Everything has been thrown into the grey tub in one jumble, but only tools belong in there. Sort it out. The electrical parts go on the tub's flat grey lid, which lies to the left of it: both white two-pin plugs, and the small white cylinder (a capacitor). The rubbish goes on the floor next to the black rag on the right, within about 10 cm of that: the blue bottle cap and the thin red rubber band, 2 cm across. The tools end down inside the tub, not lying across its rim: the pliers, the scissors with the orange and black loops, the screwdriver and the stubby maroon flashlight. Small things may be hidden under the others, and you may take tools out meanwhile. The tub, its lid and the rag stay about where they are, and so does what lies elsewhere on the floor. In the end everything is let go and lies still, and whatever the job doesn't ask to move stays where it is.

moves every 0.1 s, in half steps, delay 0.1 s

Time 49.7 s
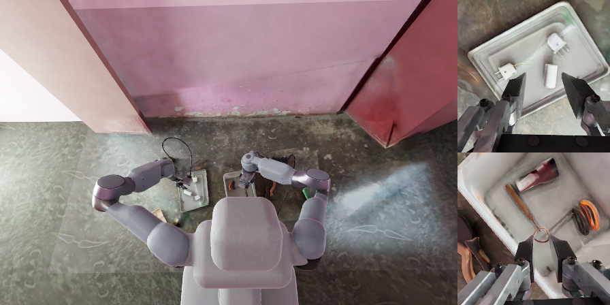C565 R526855359497599489410502544018e599748322 L430849352524597496468504405042e381711302

R611496562509516496490e553464488
R619498563510516493490
R618500562508516494490
R619500563508518494490
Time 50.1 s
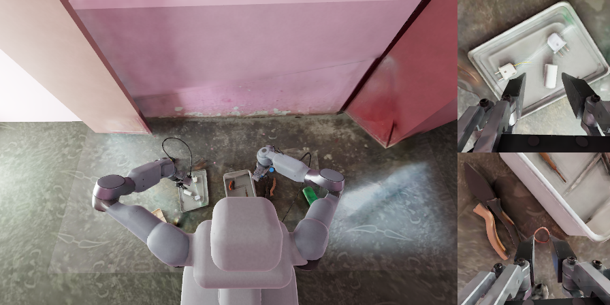C565 R552855372499600496417502555018e610741319 L430849352524597496468504405042e381711302

R619504566511518494490
R616510566511518494490
R607540557506514495490
R597564553505512496490
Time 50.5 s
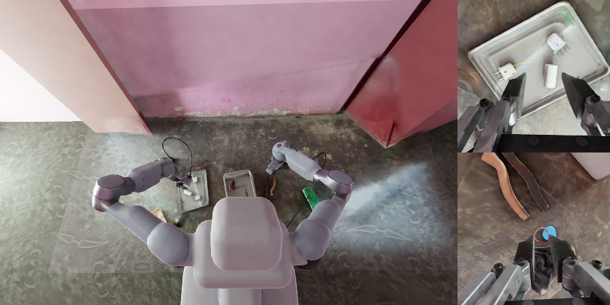C565 R574860386502600503423499564018e611742317 L430849352524597496468504405042e381711302

R565590531502508496490
R537604513
R514596499
R515580496
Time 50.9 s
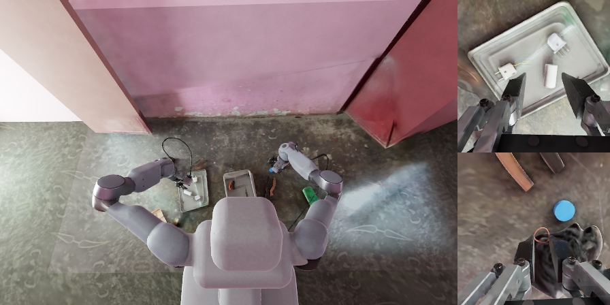C565 R580878389502600504424500566018e603748319 L430849352524597496468504405042e381711302

R512558499
R508544497
R504524499
R503510498
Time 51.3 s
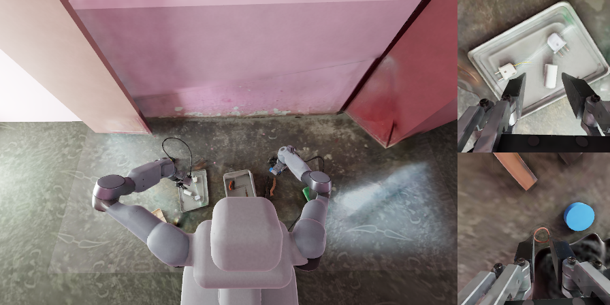C565 R581885389503600503425500566018e597752320 L430849352524597496468504405042e381711302

hold
R496502498
R496502498
hold
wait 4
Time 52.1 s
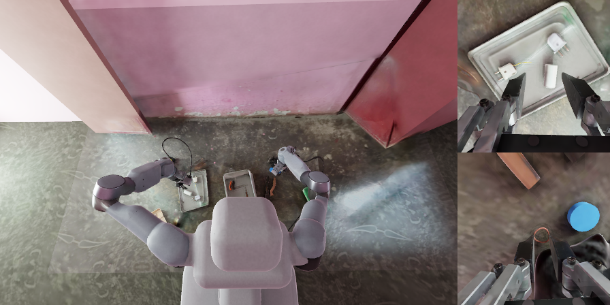C565 R582885389503600503425501566018e597753320 L430849352524597496468504405042e381711302

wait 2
R500500500498500501514
R500498500498500501512
R500478497500494500510
R498456494500486500500
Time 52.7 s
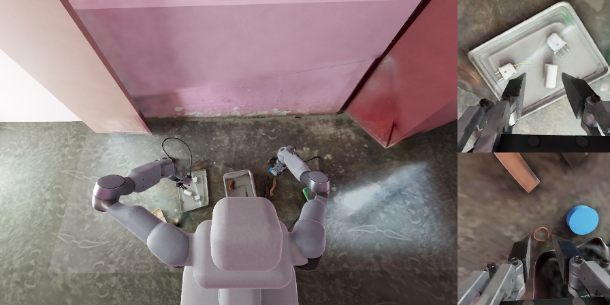C565 R580884388503600502423501564029e599752319 L430849352524597496468504405042e381711302

R483452468498478501500
R464458437500472503500
R449472411498468504500
R443480403495466504500
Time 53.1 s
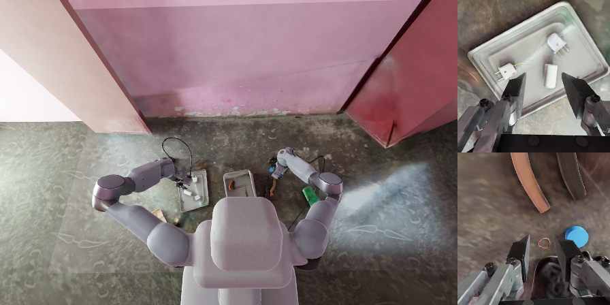C565 R576876377502600502413500549029e610746315 L430849352524597496468504405042e381711302

R444486407497468502500
R450488413497470502500
R462492421497474502500
R469494431498478501500
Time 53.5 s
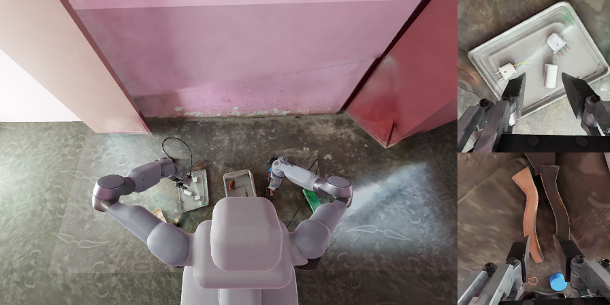C565 R565874360500600500404500528029e616744311 L430849352524597496468504405042e381711302

R477494445498484501500
R479496455497488500500
R493496478499494498500
R500498493e504506489
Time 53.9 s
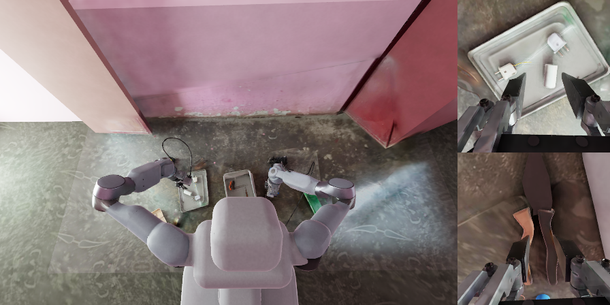C565 R560873351499600499402500519029e618743310 L430849352524597496468504405042e381711302

R506500501e506506491
R506500501
R507498502
R505498504
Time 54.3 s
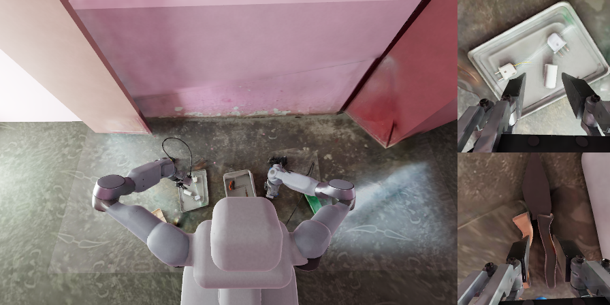C565 R561873351500600499402500519029e618744309 L430849352524597496468504405042e381711302

R505498504
R505498504
R505498504
R505498504
R505498504
R504498502
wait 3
R504512502501500502537
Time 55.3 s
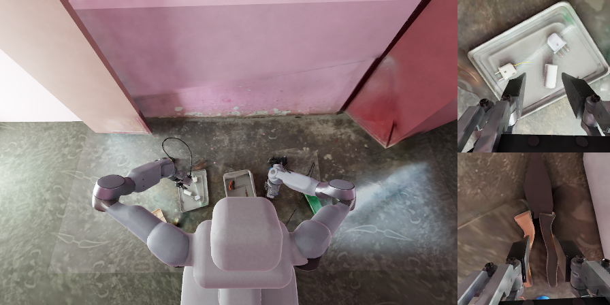C565 R561873351500600499402500519029e618744309 L430849352524597496468504405042e381711302

R505524504501500502537
R510532500500502500525
R503536498500500500508
R502538496
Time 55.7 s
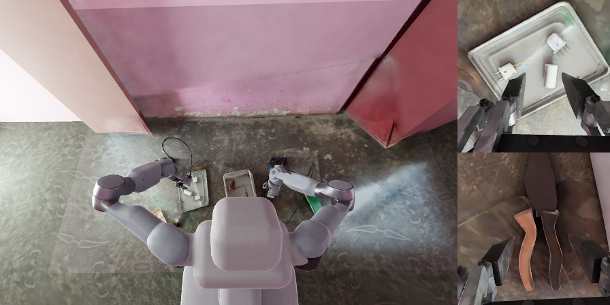C565 R562879352499600500402499520065e617746309 L430849352524597496468504405042e381711302

R500536497
R500534497
R500530497
R499520496
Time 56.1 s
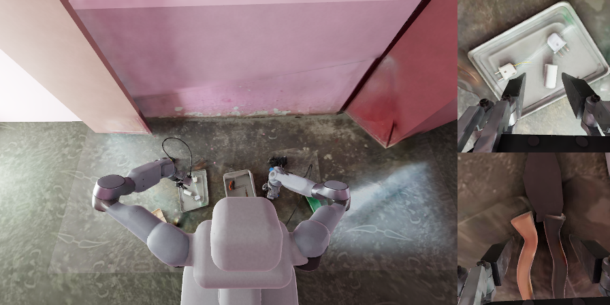C565 R563885352499600500402499520065e615749309 L430849352524597496468504405042e381711302

R498508497
R498502497
hold
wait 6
R497502500500500500460
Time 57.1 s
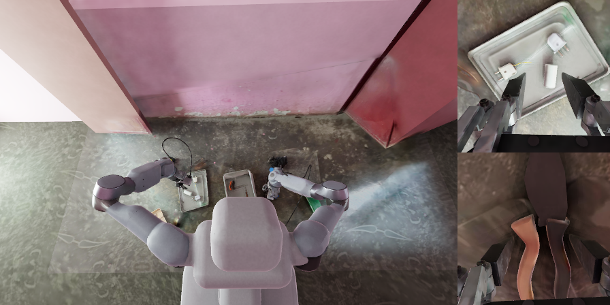C565 R563885352499600500402499520065e614750309 L430849352524597496468504405042e381711302

R498502501500500500460
R500500500500500500460
R501500502500502500460
R501500502500502500460
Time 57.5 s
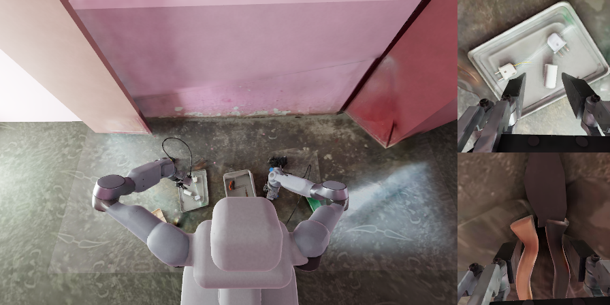C565 R562886352499600500402499520047e614750309 L430849352524597496468504405042e381711302

R501500502500500500460
R501488502
R501476502
R502456503
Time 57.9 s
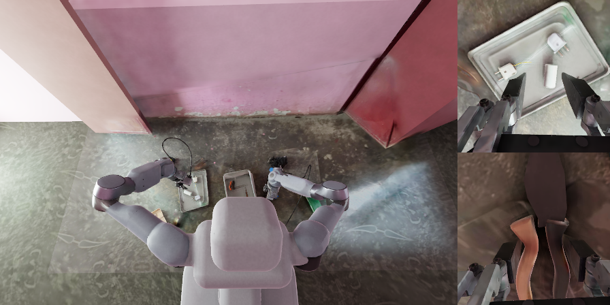C565 R562883350500600499402500519047e616747309 L430849352524597496468504405042e381711302

R500440507
R497414510
R494394512
R477378512
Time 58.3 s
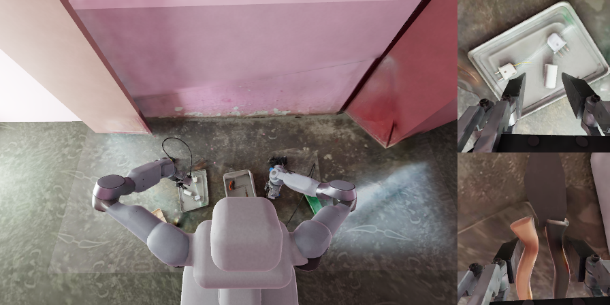C565 R563869350500600498402501520047e620742308 L430849352524597496468504405042e381711302

R457372509
R418396506497500502490
R394422504492500499490e453510547
R370454502489500498490e420526564
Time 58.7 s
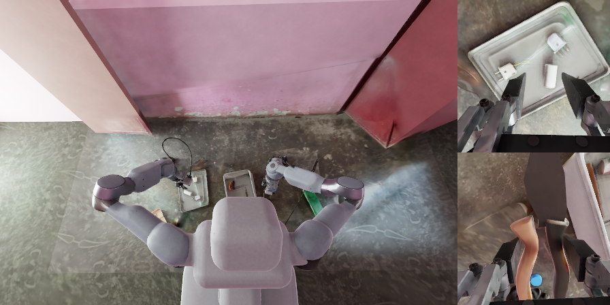C565 R546848349502600493402503520047e615739314 L430849352524597496468504405042e381711302

R365478503487500500490
R372498503489500498490
R376506505488502497490
R394542501489502498490e385518550
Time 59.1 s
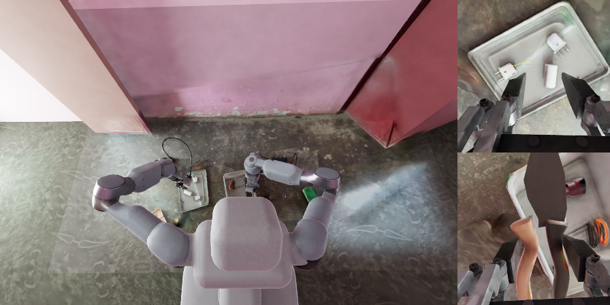C565 R518849347502599483402505519047e596745325 L430849352524597496468504405042e381711302

R412576506493502498490e389522535
R472598509498502494490
R502602509
R525592504
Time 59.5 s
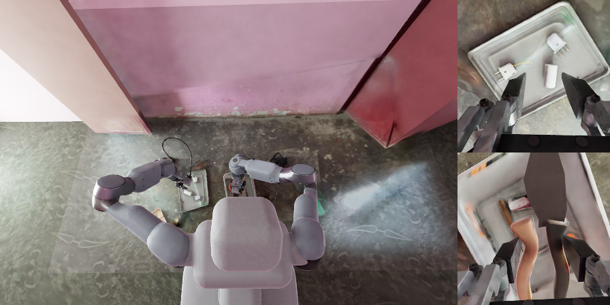C565 R511865348503598482402506519047e581750328 L430849352524597496468504405042e381711302

R520574503
R511552504
R511540504
R505520504
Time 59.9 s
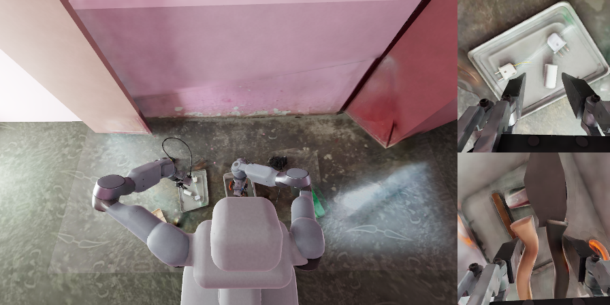C565 R513878349503598481402507520047e577755326 L430849352524597496468504405042e381711302

R502504503
R500498503
R498498504
R500498503
R500498503
R500498503
R500498503
R500498503
R500498503
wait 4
R500500500500500500514
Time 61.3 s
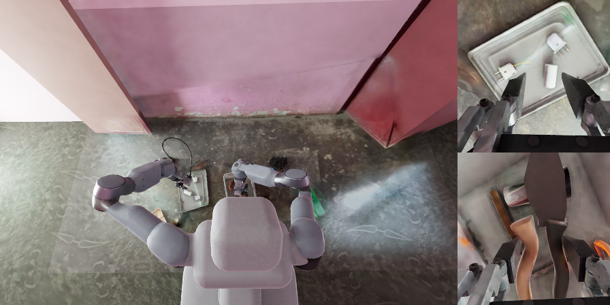C565 R514878349504598481402507520047e577756326 L430849352524597496468504405042e381711302

R500500500500500500514
R500500500500500500512
hold
hold
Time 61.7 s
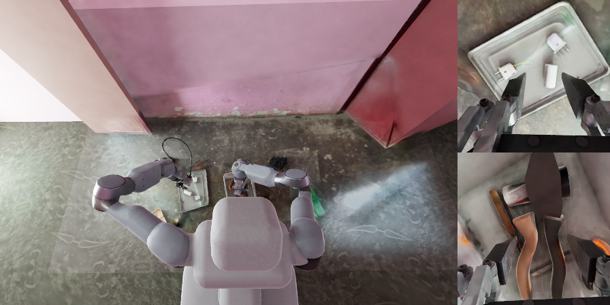C565 R513878349503598481402507520060e577755326 L430849352524597496468504405042e381711302

hold
hold
R501476504503504500500
R502450509506506501500
R505418516512508503500
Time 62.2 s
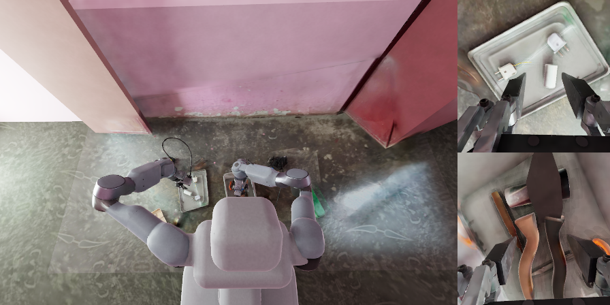C565 R514874349503598483403507523060e581753326 L430849352524597496468504405042e381711302

R508398517517508502500
R511394514515508504500
R508396514515508504500
R514412512512508503500
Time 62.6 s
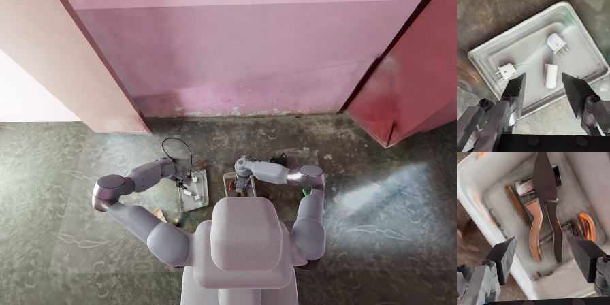C565 R518854353502600494405503531060e593745327 L430849352524597496468504405042e381711302

R509424508512504503500
R506458505507502502500
R498486501e505482506
Re498488507
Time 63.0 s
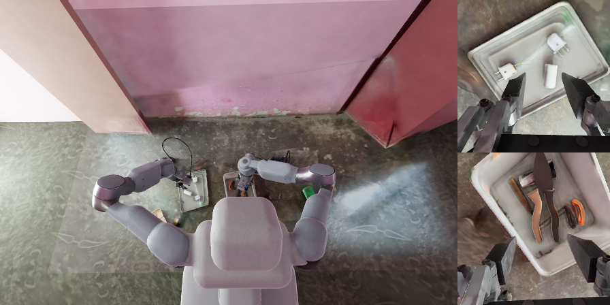C565 R518844354499600499405500533060e599740327 L430849352524597496468504405042e381711302

R504500502
hold
hold
hold
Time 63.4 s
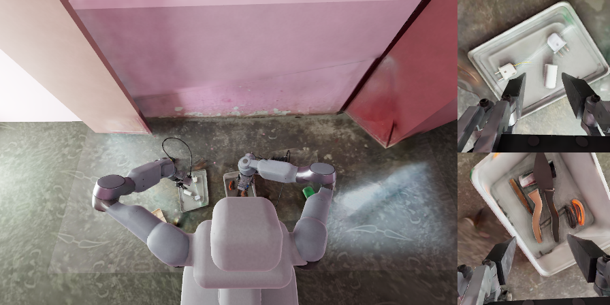C565 R519844354500600499405500533060e599739327 L430849352524597496468504405042e381711302

hold
hold
hold
hold
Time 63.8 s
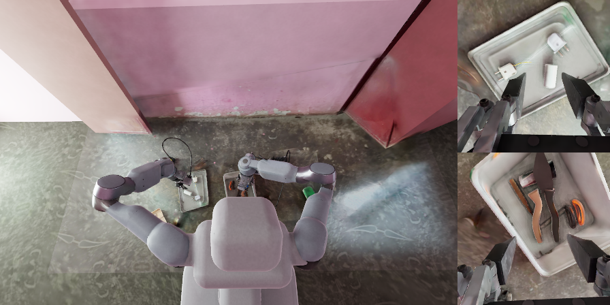C565 R519844354500600499405500533060e599739327 L430849352524597496468504405042e381711302

hold
hold
hold
hold
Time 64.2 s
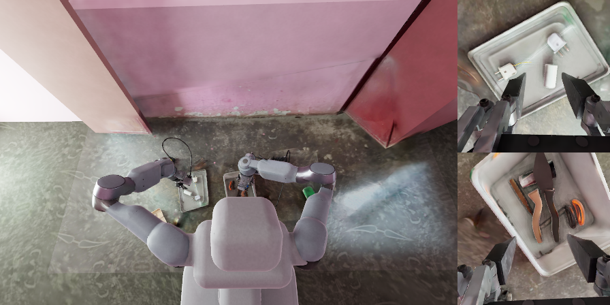C565 R519844354500600499405500533060e599739327 L430849352524597496468504405042e381711302

hold
hold
hold
hold
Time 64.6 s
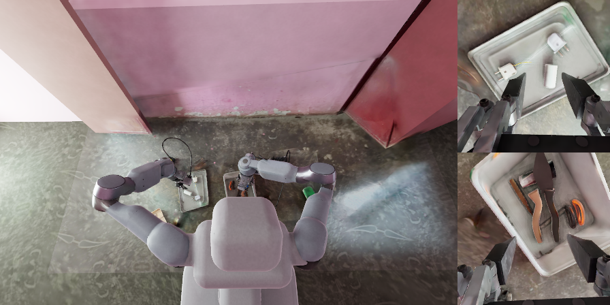C565 R519844354500600499405500533060e599739327 L430849352524597496468504405042e381711302

done
